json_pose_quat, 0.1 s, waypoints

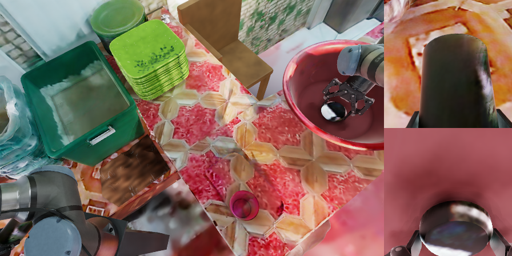R 583 -347 213, -37 26 -89, -57 -82 0, 81. L -56 802 69, 51 -19 -84, -34 -94 0, 85. Camera 87 8 964, 42 18 -89, 19 -98 -10
{"right": {"position": [0.583, -0.347, 0.213], "rotation": [0.069, -0.927, 0.293, 0.223], "gripper": 0.081}, "left": {"position": [-0.056, 0.802, 0.069], "rotation": [0.050, 0.945, -0.164, 0.277], "gripper": 0.085}}

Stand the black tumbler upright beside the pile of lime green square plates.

{"right": {"rotation": [0.070, -0.926, 0.295, 0.225], "gripper": 0.042}, "left": {"position": [-0.031, 0.771, 0.153], "rotation": [0.049, 0.946, -0.161, 0.278], "gripper": 0.045}}
